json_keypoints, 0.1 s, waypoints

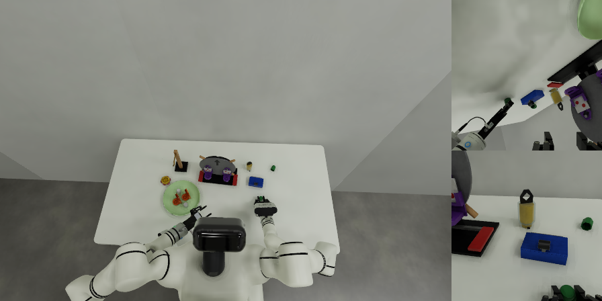R 350 -219 26, 82 3 -57, 4 -100 0, 21. L 245 53 177, 63 -65 -43, 78 53 33, 33. Camera -86 -41 1330, 49 0 -87, -2 -100 -1
{"right": {"points": [251.8, -222.5, 95.0, 349.1, -198.2, 26.1, 350.7, -239.2, 26.0]}, "left": {"points": [169.5, 131.1, 228.6, 265.2, 67.4, 185.3, 223.9, 39.1, 168.0]}}

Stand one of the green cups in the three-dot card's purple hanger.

{"right": {"points": [251.4, -221.4, 109.6, 349.6, -208.7, 41.1, 350.2, -228.7, 41.1]}, "left": {"points": [207.7, 152.4, 222.7, 288.1, 75.2, 170.9, 241.3, 50.7, 162.4]}}
